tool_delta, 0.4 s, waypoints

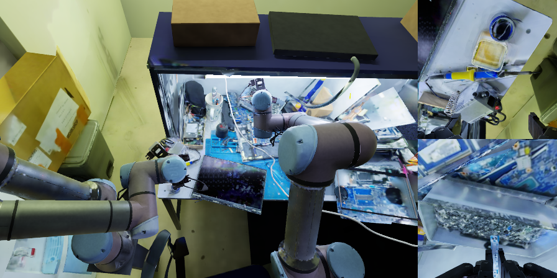R 297 856 811, 27 65 71, -93 0 36, 10. L -148 870 448, -19 82 54, -94 0 -33, 87. Camera 992, 2 84 54, 100 -2 0

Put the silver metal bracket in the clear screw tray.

R514502524500500500499 L500500500500500500501
